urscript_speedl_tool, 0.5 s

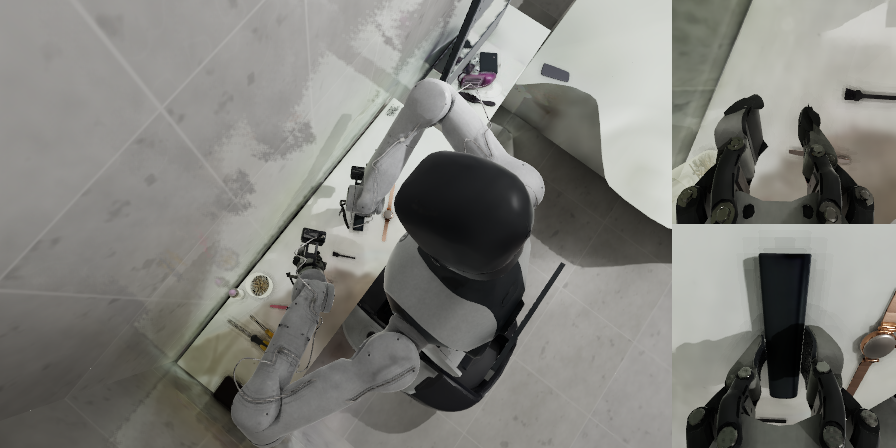R 87 1366 362, 1 98 18, 99 1 -11, 34. L -80 1301 197, -9 81 58, 97 21 -14, 31. Camera 1383, 0 98 22, 100 0 0

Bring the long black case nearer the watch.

speedl(in_tool([-0.001, 0.000, 0.004, -0.02, -0.01, -0.01]), a=5) # right
rq_move(213) # right
speedl(in_tool([0.000, 0.000, 0.000, 0.00, 0.00, 0.00]), a=5) # left
rq_move(187) # left
